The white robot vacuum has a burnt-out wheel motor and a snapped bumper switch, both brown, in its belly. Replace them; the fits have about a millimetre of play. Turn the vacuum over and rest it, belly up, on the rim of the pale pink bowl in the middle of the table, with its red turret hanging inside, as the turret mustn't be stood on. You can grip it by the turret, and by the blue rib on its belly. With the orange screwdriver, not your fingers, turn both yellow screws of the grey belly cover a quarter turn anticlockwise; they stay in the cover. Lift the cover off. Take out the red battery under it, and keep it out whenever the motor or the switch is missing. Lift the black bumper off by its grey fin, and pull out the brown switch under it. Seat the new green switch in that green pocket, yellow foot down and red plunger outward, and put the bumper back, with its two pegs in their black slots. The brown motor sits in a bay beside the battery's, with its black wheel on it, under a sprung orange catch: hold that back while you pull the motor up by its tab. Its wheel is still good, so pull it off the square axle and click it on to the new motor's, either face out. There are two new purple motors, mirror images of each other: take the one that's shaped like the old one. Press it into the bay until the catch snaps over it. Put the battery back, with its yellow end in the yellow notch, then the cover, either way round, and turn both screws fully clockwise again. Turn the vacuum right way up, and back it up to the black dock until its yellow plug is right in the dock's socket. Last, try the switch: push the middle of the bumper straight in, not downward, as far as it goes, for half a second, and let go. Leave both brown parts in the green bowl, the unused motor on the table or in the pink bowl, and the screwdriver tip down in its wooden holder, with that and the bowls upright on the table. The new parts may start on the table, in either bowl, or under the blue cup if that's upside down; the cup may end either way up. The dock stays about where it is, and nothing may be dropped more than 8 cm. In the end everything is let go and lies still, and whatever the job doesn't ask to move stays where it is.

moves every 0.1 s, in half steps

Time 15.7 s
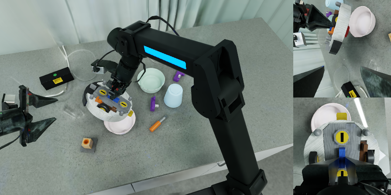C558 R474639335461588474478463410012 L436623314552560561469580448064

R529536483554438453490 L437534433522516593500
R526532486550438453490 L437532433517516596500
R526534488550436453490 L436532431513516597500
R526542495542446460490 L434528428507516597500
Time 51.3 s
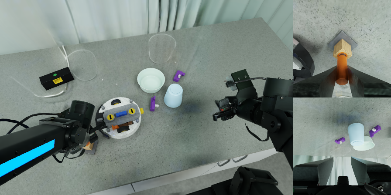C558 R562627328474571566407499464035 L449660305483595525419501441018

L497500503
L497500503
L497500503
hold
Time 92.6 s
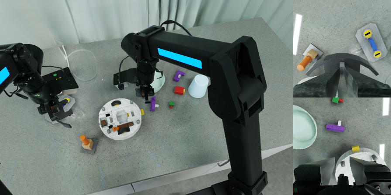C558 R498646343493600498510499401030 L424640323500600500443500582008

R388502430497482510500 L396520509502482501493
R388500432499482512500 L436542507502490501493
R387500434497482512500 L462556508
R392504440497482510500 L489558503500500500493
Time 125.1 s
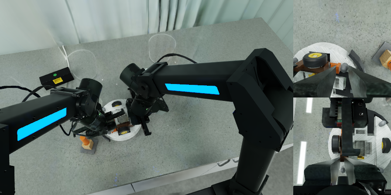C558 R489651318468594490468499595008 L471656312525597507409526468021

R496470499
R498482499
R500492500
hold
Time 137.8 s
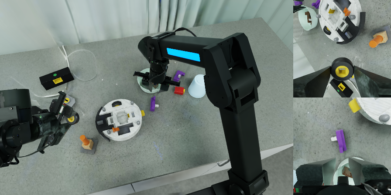C558 R511659355498600500403498523025 L447630312525580555458560432040

R498530491500454494500
R501538496501478496500
R502526501502494499500
R499512502
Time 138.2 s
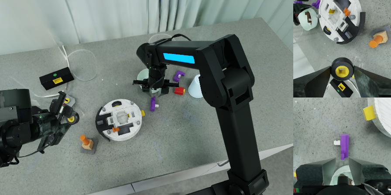C558 R512665354500600499400500508025 L447630312525580555458560432040

hold
hold
hold
R498512501 L506492522515504504490
R497522503 L513486543533506507490
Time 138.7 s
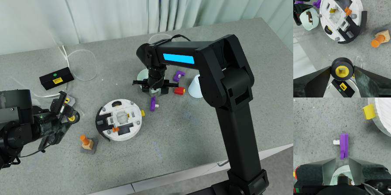C558 R511666354500600500400500508025 L448630314525577559456563436040

R499530502 L527492553545512510490
R501530498 L535500553547516511490
R500518500 L542498565559518510490
R499506502 L544490580570520511490
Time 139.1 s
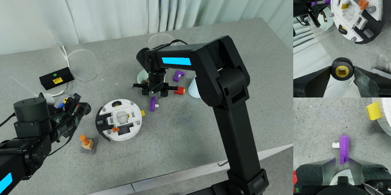C558 R512670354500600499400500508025 L455633324528558576447576461040

R499502502500500500474 L540472583570518509490
R500502500500500500474 L535458578566514508490
R500500500500500500487 L527478559540510505490
R499500502500500500493 L522502541516506502490
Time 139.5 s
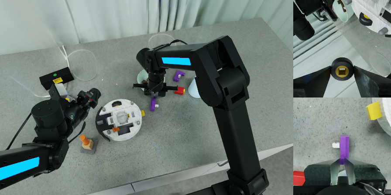C558 R512670354500600499400500508008 L461631336533534588442581490040

R502480499498500499493 L513504522
R504462495499500498493 L506500508
R504440493 L503496505
R503426497498500499493 L501496502
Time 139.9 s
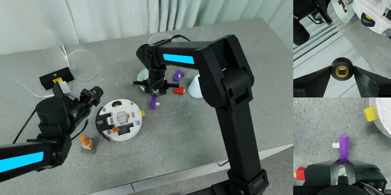C558 R512663354501600499400501508008 L462632338534534588442581491040

R499410498498502501493 L501496502
R497398495498504501493
R483412493497522510493
R469430494498538516493
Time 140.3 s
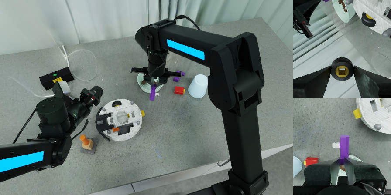C558 R510647354498600499401498515008 L462631338534534588442581491040

R455460492494558523493
R444474491491572526493
R440480492486582529493
R438482491483586531493
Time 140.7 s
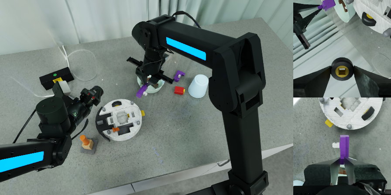C558 R501643353483599497418488556008 L462631338534533588442581491040

R440480492480586530493
R441482490476586529493
R441484488469584529493
R441484488465584528493
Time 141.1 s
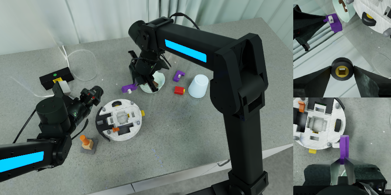C558 R491641351466594496459489591008 L462631338534533588442581491040

R441484488459580528493
R439482488455578527493
R440484486451576526493
R440486486448574523493
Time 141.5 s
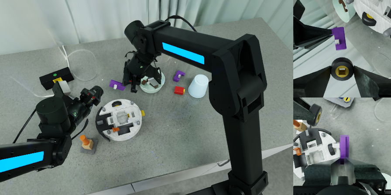C558 R480638350451587494506510599008 L462631338534533588442581491040

R448486480451564520493
R453486473456556517493
R466484464472534511493
R474478458484516506493
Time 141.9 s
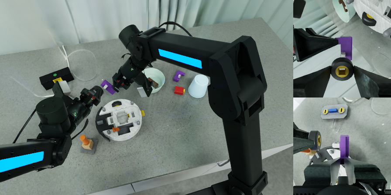C558 R473637345443582493533531589008 L462631338534533588442581491040

R485482471493506504493
R493492486495502503493
R499496496
R501496498
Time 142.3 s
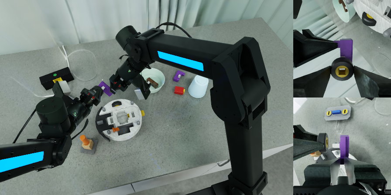C558 R472636343443581492534532589008 L462631338534533588442581491040

R499496496
R499496496
R499496496
R499496496
hold
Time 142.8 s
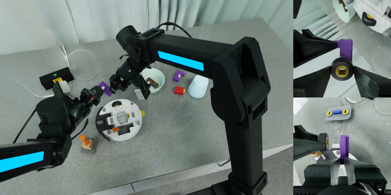C558 R472636343442581491533533588008 L462631338534533588442581491040

hold
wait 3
L504506501498502499490
L508510500497504497490
L509512505
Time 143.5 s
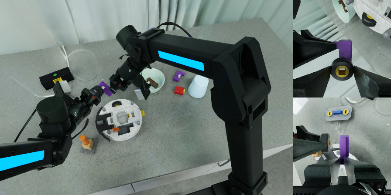C558 R472635343442581491533534588008 L462632338535534588442581491040

L509510511
L508506515
L507508514
L507508514
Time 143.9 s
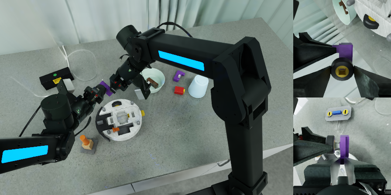C558 R472635343442581492534533588008 L464633341536534587443581492040

L504508516
L504510516
L504510516
L502508509
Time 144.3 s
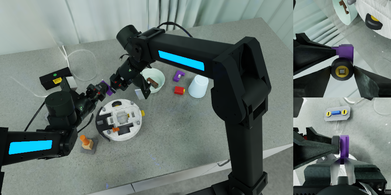C558 R472635344442581493534533588008 L465634344537534587443582493040

R497500497 L499506504
R495498495 L499506502
R495498495 L498504501
R496498493 L498504499
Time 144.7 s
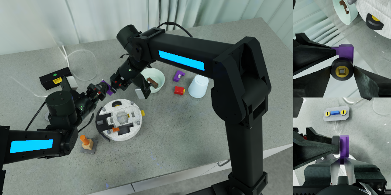C558 R472636344442581493535532588008 L465634344536533587443582492040

R496498493 L498504499
R496498493 L498504499
R496498493 L498504499
R496498493 L498504499
R495498495
R495498495
R496498493
R497498495
R497498495
R497498495 L497500497499500502515
R497498495 L496498493499500502515
R497498495 L496500493499500502514
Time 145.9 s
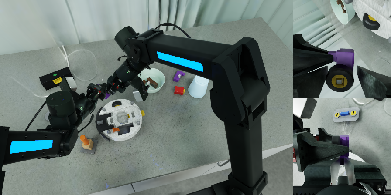C558 R469634339439578485528539588008 L464635344534535587443581489052

R517510528511510491493 L504494495
R519510536513512489493 L502488478502506499500
R517510529509510490493 L496484460501506498500
R510508517506506493493 L479482438498504506500
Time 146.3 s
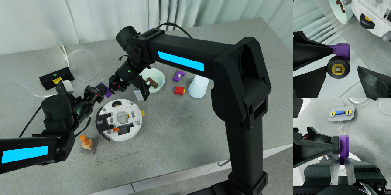C558 R471635342441580490532535588008 L462634339533536587442581488054

R506504510503504497493 L469486425494504513500
R511506497510494492493 L449494414491502533500
R519508484517486490493 L438500409487502546500
R531512463528470483493 L427502402484502558500
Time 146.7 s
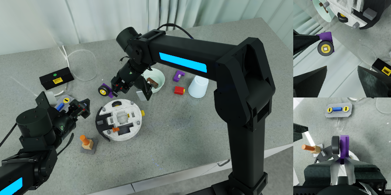C558 R474636340445583493530527592008 L450631323521547586427566482054

R538514450535460478493 L424502397482504559500
R546516438542448474493 L424500397480510557500
R554518432547442473493 L426500397477512554500
R551518433547440473493 L429496402477516548500
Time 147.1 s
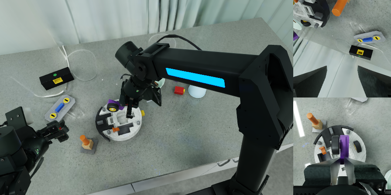C558 R483639328460591500501501600008 L433630305501562579409533475054

R548516436544442475493 L430490406478518544500
R536522452534452480493 L440484422482518537500
R526528466527462485493 L451484435485518533500
R515534483515478492493 L466484458491516525500
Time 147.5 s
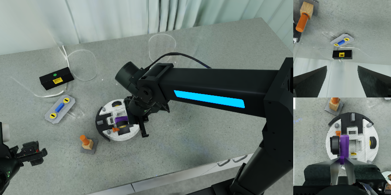C558 R489643318469595506473485595008 L420629290488571569403507476054

R508536492507490496493 L476482475497514520500
R504524501 L493484494504512509500
R503512503 L503486503505510504500
R501502504 L510488509507508498500
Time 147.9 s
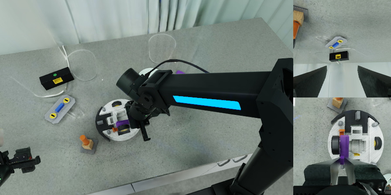C558 R489647317469595507471484594008 L417628287485573567402499479054

R503502503 L510488509507506498500
R503502503 L510488509509506498500
R503502503 L510488509509506498500
L506490508506504500500
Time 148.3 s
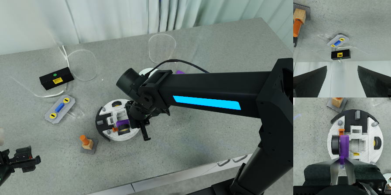C558 R489647317469595508471483594008 L417627287486571569402500481054

L503494505
L501496502
hold
hold
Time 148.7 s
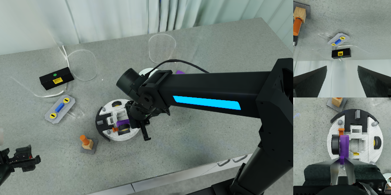C558 R490647318470595508470483594008 L418626288487570570402500481054

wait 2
R498506499
R498514501
R498520499
R500520500
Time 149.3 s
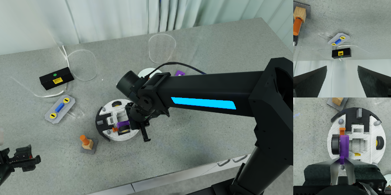C558 R490650317470595508470483594008 L418626288487570570402500481054

R500510500
hold
R501498496
R503500488
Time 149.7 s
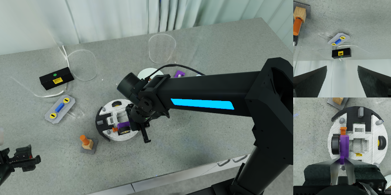C558 R490651317470595508470482594008 L418626288487570570402500481054

R503498490
R502498494
R504502495487500494493
R504506493474498491493
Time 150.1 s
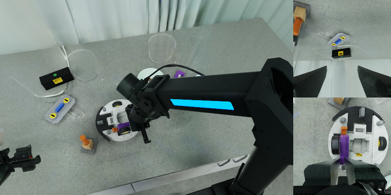C558 R490651317471596506470485594008 L418626288487570570402500481054

R502504499470500490493
R504504501472500490493
R502504499486500484493
R501504498500500477493
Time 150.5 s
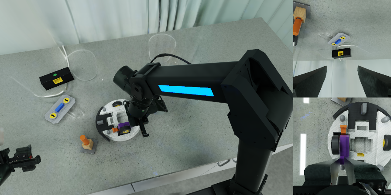C558 R490652318480598494469499595008 L418626288487570570402500481054

R499504498507500475493
R499506498507502473493
R498512499505504472493
R498510499507504475493
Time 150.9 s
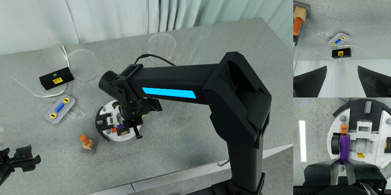C558 R488654318495600499468500595008 L418626288487570570402500481054

R499514502505504481493
R499516502504502486493
R499518502503502490493
R499518502502502492493
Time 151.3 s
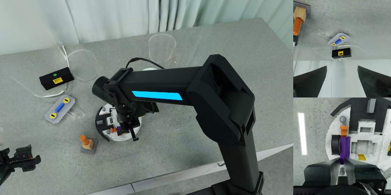C558 R487657318502600501468500595008 L418626288487570570402500481054

R500510500502502494493
R501506502
R502506501
R502506501
R502506501
R502506501
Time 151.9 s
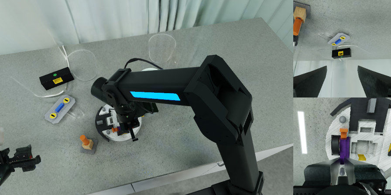C558 R487657318504600501468500595008 L418626288487570570402500481054

R502506501
R502504501
hold
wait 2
R502498501498502506514
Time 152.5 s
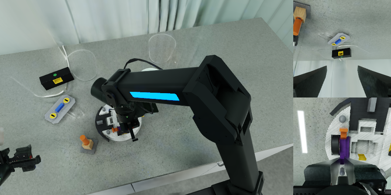C558 R488657318504600502469500595008 L418626288487570570402500481054

R502494501497502512514
R502494499495500509511
R501490496496498505500
R500470492499498498500
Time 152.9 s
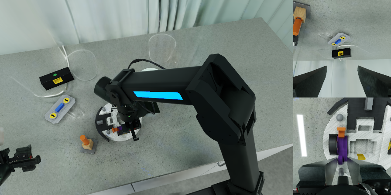C558 R488658318501600501470499595020 L418626288487570570402500481054

R505450491499498489500
R505440495500494492500
R508444502499490496500
R522462518498468499500
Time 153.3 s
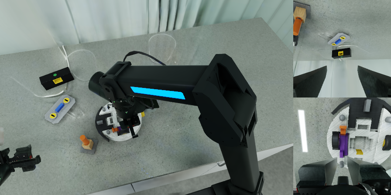C558 R488650318505600502466500594020 L418626288487570570402500481054

R532472534498450499500
R548482546496428499528
R560488554494412498528
R564488555494404500516
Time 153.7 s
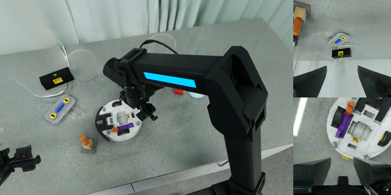C558 R498649328505600501431503572046 L418626288487570570402500481054

R562488554494400500500
R558488555495400503500
R558490555495398503500
R557488557495400505500
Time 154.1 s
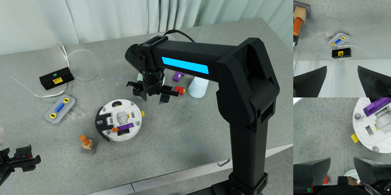C558 R510649339505600500402505521047 L418626288487570570402500481054

R555488556496400505500
R553488558496400505500
R553488558496398505500
R553488558496398505500
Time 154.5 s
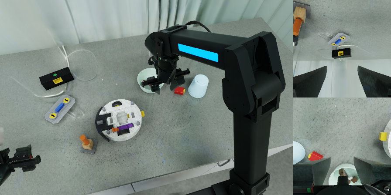C558 R522649351505600499407504463047 L418626288487570570402500481054

R553488558498398506500
R551488557498400506500
R550486559498400506500
R545492556500406506500
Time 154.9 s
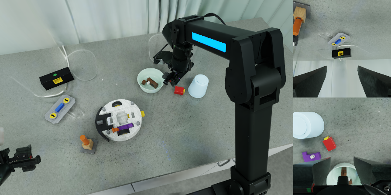C558 R534649363505600500443502418047 L418626288487570570402500481054

R539500554502414507500
R522526541502434509500
R510548532502454509500
R495568517502474509500
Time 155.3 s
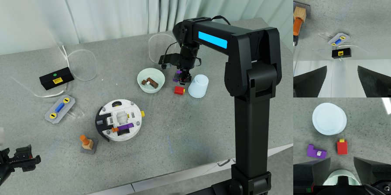C558 R541657370504600500475502403047 L418626288487570570402500481054

R492578508502486509500
R489566501500494508500
R490550499498496508500
R488520499500498508500
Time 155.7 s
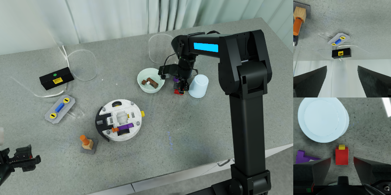C558 R541670369504600500478501402047 L418626288487570570402500481054

R488502499500498508500
R487492503500498508500
R487490501500498508500
R487490503500498508500
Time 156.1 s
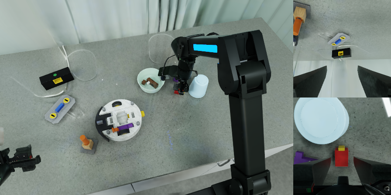C558 R541671369504600499478500402047 L418626288487570570402500481054

R487490503502498509500
R491490502500498506500
R495492503
R498496501
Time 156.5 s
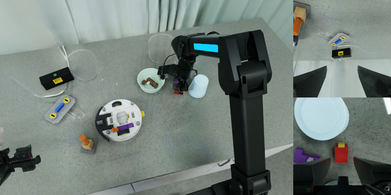C558 R540670369501600500478500402047 L418626288487570570402500481054

hold
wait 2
R502510501
R501522502502500501500
R502532501
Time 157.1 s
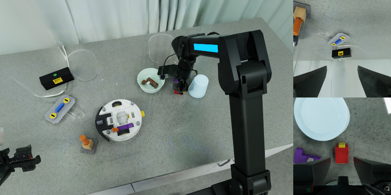C558 R540671370500600500479500402047 L418626288487570570402500481054

R501536496
R501524496
R501512498
R501506498498500499460
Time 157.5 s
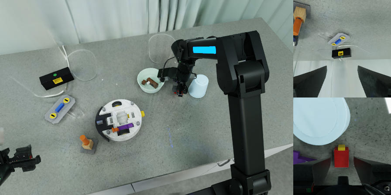C558 R540674369500600500479500402040 L418626288487570570402500481054

R501506496498500499460
R501504498498500499466
R501504498500500500471
R501504498500500500471
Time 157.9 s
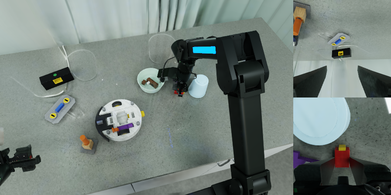C558 R540674369500600500479500402030 L418626288487570570402500481054

R501504498498500499471
R501502498
hold
R502482494
R502462492498500499490
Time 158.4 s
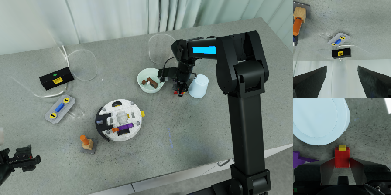C558 R540674369501600499479499402030 L418626288487570570402500481054

R503438490
R501420496498500499490
R498396499
R495380496
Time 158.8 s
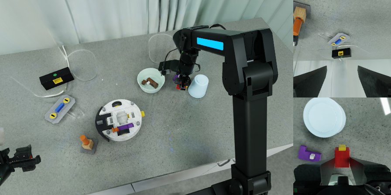C558 R540659368501600498479498402030 L418626288487570570402500481054

R477390485502494501490
R461412477502490501490
R433446457502484501490
R416466444504480501490
